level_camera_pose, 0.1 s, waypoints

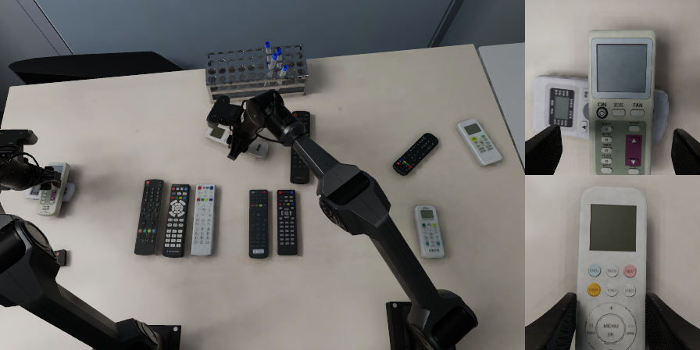R -98 856 476, -38 91 16, 39 0 92, 47. L -559 813 340, 1 99 17, 100 -1 -2, 68. Camera 886, -3 92 40, 100 4 0
R476714369462591516539500592047 L360703335501599517600499498068

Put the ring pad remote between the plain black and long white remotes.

R476704361465591522555501583031 L360703335500599517600500499068
